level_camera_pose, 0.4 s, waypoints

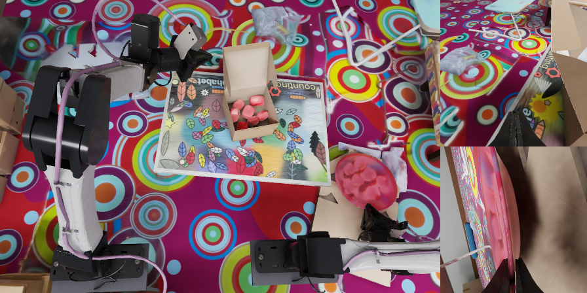R 538 887 152, 9 44 89, -5 90 -44, 4. L 6 616 501, 86 34 39, 42 -1 -91, 0. Camera 944, 6 93 37, 100 -7 0
R635722288509544589495590456004 L502654375586534539542499409000

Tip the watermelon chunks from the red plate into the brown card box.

R633726288509547588494588454022 L501654377586533540542499409000
